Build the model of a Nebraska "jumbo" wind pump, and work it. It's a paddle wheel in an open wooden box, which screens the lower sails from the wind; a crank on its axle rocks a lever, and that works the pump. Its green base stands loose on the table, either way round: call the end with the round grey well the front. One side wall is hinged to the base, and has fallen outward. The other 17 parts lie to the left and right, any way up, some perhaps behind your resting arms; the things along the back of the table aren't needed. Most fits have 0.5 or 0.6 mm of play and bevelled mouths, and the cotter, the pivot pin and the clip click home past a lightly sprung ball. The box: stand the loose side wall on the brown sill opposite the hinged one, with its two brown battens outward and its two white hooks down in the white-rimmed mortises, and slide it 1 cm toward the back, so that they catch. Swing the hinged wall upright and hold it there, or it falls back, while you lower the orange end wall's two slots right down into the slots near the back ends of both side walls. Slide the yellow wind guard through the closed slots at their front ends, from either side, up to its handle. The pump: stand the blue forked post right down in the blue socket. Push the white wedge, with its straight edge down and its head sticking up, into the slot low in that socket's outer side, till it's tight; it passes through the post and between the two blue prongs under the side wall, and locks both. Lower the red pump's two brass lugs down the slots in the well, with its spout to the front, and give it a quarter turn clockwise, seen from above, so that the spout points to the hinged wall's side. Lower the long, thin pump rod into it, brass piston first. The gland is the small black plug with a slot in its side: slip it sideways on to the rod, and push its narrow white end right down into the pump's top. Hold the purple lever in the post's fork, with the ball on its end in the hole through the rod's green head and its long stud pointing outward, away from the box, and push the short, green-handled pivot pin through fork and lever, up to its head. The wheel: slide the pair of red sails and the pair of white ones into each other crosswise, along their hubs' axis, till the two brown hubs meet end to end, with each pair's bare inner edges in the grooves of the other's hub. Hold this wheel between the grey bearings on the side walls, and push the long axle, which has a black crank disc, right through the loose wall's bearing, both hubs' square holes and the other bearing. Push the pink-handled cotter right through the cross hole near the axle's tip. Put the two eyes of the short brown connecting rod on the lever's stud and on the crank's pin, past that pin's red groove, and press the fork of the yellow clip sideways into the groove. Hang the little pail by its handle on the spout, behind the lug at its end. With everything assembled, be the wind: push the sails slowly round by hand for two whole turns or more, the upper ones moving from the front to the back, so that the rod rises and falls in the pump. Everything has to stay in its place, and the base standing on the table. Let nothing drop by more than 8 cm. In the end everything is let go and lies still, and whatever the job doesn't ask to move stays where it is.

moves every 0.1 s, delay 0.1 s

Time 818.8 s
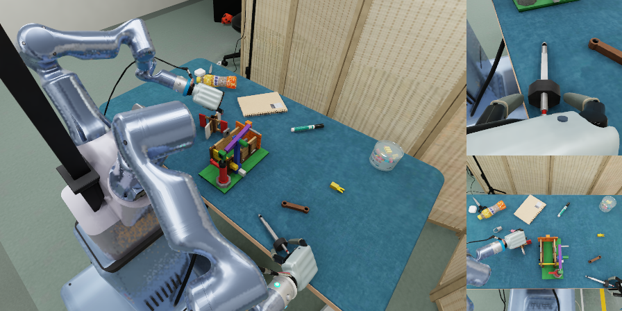C548 R532688334462557573589501546049e491601279 L476672474522587544590499456015e428588443

R500502503
hold
R500499502
hold
